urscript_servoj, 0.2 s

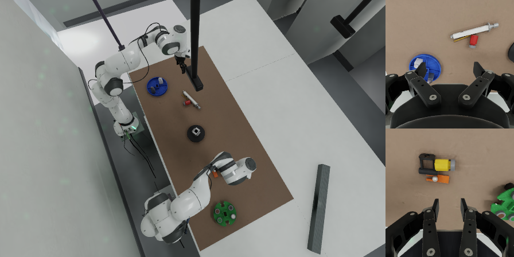R joints -1 3 5 -109 1 100 1, 514 -358 195, -22 2 -98, 6 -100 -3, 41. L joints 5 -1 -4 -94 -1 91 3, 544 454 332, -6 -2 -100, 3 -100 2, 88. Camera 273 -331 1453, 13 28 -95, 91 -42 0
servoj([-0.0112, 0.0559, 0.0868, -1.9053, 0.0198, 1.7533, 0.0185]) # right
rq_move(135) # right
servoj([0.0826, -0.0194, -0.0679, -1.6346, -0.0152, 1.5884, 0.0494]) # left
rq_move(0) # left

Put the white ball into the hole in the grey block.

servoj([0.0125, 0.1057, 0.1051, -1.9321, 0.0038, 1.7944, 0.0677]) # right
rq_move(136) # right
